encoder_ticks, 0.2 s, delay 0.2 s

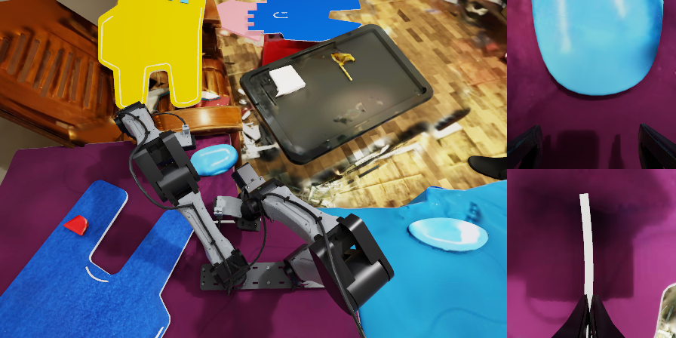R joints 35 71 34 -38 -20 -50, 153 84 50, 1 41 -91, 100 -4 -1, 4. L joints 35 131 109 -75 19 113, 374 283 59, 10 -33 -94, -97 -23 -2, 71. Camera -104 29 838, 48 1 -88, -2 -100 -2
2443,2856,2432,1619,1824,1477,4,2442,3540,3290,1198,2268,3329,71

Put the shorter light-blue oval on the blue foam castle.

2436,2876,2406,1666,1822,1471,0,2431,3542,3241,1226,2279,3319,98
